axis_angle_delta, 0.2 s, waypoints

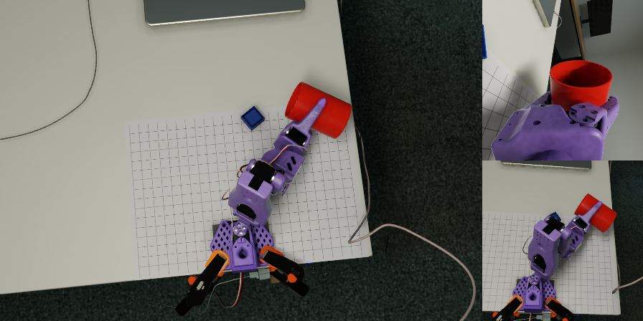R 196 -145 68, 78 -58 -23, 6 -29 96, 72. Camera -105 12 1219, 19 -2 -98, -10 -99 0

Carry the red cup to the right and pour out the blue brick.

position: 0.9 0.2 0.5; rotation: 0.79 -0.59 -0.18 21.7; gripper: 3.1
